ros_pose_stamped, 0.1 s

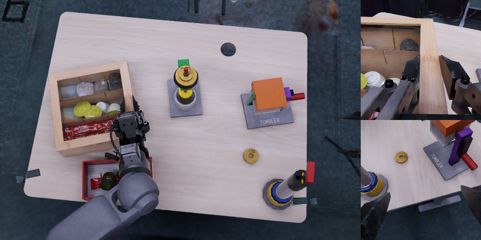R 459 -383 188, 12 66 -74, 98 -18 0, 88. L 534 172 98, 91 24 -34, 27 -96 5, 24. Camera 169 -5 1165, 29 3 -96, 9 -100 0
right_pose: {position: {x: 0.4591, y: -0.3826, z: 0.1883}, orientation: {x: -0.717, y: -0.598, z: -0.275, w: 0.229}}
right_gripper: {position: 0.0878}
left_pose: {position: {x: 0.5345, y: 0.1724, z: 0.0984}, orientation: {x: -0.809, y: -0.126, z: -0.570, w: 0.061}}
left_gripper: {position: 0.0237}

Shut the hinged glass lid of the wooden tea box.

right_pose: {position: {x: 0.4590, y: -0.3827, z: 0.1882}, orientation: {x: -0.717, y: -0.599, z: -0.275, w: 0.229}}
right_gripper: {position: 0.0882}
left_pose: {position: {x: 0.5346, y: 0.1704, z: 0.0925}, orientation: {x: -0.811, y: -0.119, z: -0.569, w: 0.071}}
left_gripper: {position: 0.0000}
